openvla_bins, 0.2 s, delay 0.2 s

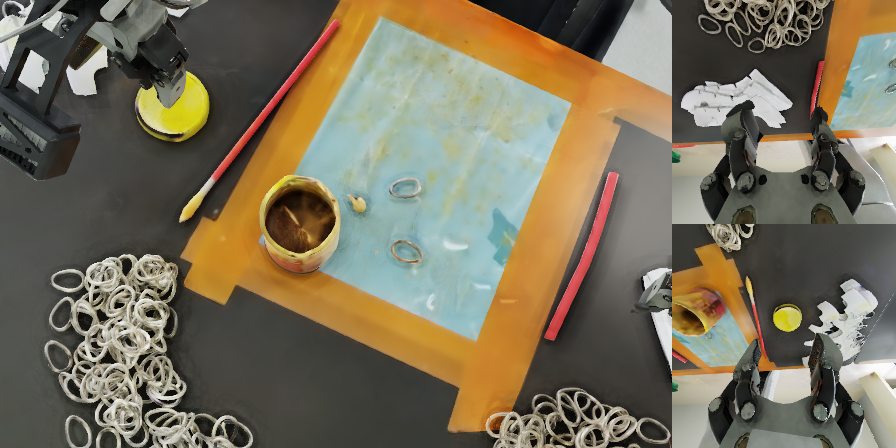R -157 -118 574, -7 30 95, -83 -55 11, 69. L 268 77 550, -5 28 96, -87 -48 9, 69. Camera 643, 4 -26 -96

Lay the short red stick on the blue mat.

done
